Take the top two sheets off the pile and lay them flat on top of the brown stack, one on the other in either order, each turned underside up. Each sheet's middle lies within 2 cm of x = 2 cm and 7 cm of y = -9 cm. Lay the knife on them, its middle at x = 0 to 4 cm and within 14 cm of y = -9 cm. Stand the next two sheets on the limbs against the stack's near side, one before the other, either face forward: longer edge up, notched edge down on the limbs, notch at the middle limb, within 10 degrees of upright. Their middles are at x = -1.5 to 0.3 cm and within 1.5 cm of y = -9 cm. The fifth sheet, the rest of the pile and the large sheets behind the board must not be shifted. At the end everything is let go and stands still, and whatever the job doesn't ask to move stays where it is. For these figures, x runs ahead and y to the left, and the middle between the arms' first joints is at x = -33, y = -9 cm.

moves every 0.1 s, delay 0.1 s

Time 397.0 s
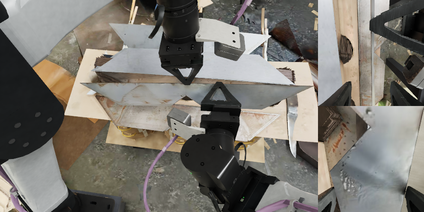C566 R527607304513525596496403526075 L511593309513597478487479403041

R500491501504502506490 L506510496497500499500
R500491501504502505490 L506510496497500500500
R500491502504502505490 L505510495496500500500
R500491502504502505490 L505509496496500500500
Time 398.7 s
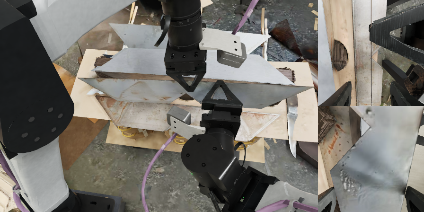C566 R527605304514523596499403523075 L513598308513595472487474404041

R500497500 L501501499
R500497500
R499497500
R499497500
R499497500
R499497500
R499497500
R499498500
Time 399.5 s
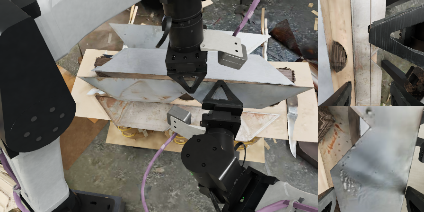C566 R527605304514523596500403523075 L513599307513595471487473405041

R500498501
R500499501
hold
R500500500 L500500500
L500501501
L500501501500500500493
L500501501500500500493
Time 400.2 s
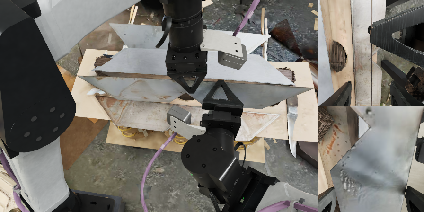C566 R527605304514522596500403523075 L513599307513595471487473405041

L500501500500500500486
L501500500500500500486
L500500501500500500486
L500500501500500500486
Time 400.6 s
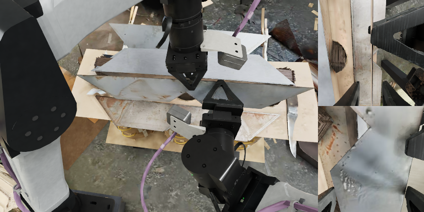C566 R527605304514522597501403522075 L513599307513595471487473405024

L500500501500500500488
L500499501501500499491
R500502500 L500499501501500499494
R500502500
